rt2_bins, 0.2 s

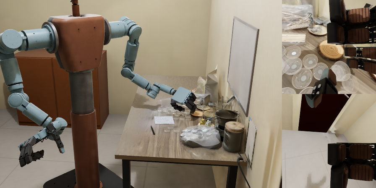R 465 -454 178, 67 23 -70, -21 97 11, 144, tips -79 -43 124, -125 -203 92, -101 -217 86, -14 -82 62, 5 -92 53. L 359 590 49, -7 55 -83, 93 33 13, 37, tips -71 76 105, -76 126 112, -51 131 109, -12 82 61, 8 91 52. Base. Head 49 46. Camera 1498 -897 840, -69 64 -34, 68 73 0

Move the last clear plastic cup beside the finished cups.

0 128 128 128 128 128 128 2 128 128 128 128 128 128 128 128 128 128 128 128 128 128 128 128 128 119 128 128 128 192 128 128 128 128 128 128 128 128 128 128 128 128 128 128 128 128 128 128 128 128
